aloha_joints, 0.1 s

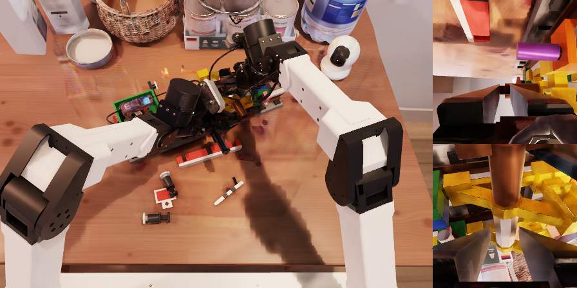R joints 20 135 117 -43 -14 3, 511 -45 81, 34 42 -84, -42 87 26, 32. L joints -34 121 74 13 27 16, 418 -59 74, 37 -77 -51, 90 44 -1, 12. Camera 3 -4 784, 45 -2 -90, 2 -100 3
[-0.600, 2.104, 1.291, 0.221, 0.475, 0.287, 0.14, 0.353, 2.359, 2.051, -0.753, -0.243, 0.054, 0.37]

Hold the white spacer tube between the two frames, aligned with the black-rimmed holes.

[-0.600, 2.104, 1.291, 0.221, 0.475, 0.287, 0.00, 0.344, 2.311, 2.036, -0.789, -0.250, 0.045, 0.36]
